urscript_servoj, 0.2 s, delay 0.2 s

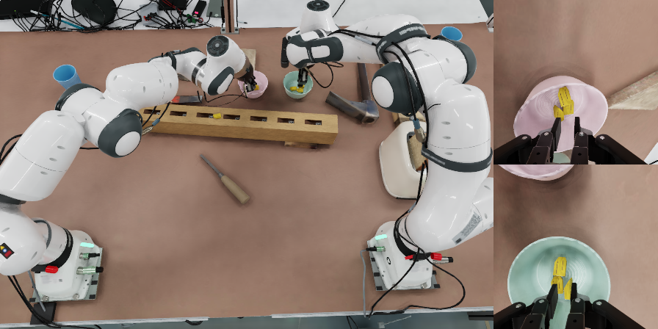R joints 23 44 -2 -90 2 133 -62, 648 -272 47, 0 0 -100, 99 -12 0, 21. L joints -43 65 -1 -62 1 156 -141, 649 -81 57, 35 -32 -88, 93 17 31, 21. Camera -200 -24 1073, 43 -2 -90, -3 -100 1
servoj([0.3928, 0.7634, -0.0275, -1.5790, 0.0362, 2.3247, -1.0897]) # right
rq_move(194) # right
servoj([-0.7585, 1.1307, -0.0177, -1.0872, 0.0260, 2.7212, -2.4527]) # left
rq_move(195) # left

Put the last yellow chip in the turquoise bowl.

servoj([0.3925, 0.7779, -0.0273, -1.5609, 0.0365, 2.3234, -1.0906]) # right
rq_move(193) # right
servoj([-0.7570, 1.1449, -0.0197, -1.0623, 0.0259, 2.7088, -2.4494]) # left
rq_move(193) # left
